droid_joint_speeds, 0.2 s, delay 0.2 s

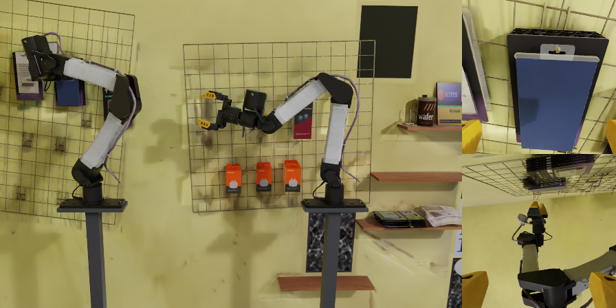R joints 76 85 45 50 4 96, 120 42 505, 30 94 18, -7 21 -98, 76. L joints 76 55 71 -32 73 12, 205 559 620, 100 4 -8, 5 -100 5, 93. Camera -1370 -4 667, 98 -4 -21, -3 -100 1

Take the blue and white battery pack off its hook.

[0.06, 0.24, 0.18, 0.27, 0.04, 0.15, 0.20, -0.04, 0.04, 0.01, -0.02, -0.05, -0.03, 0.00]
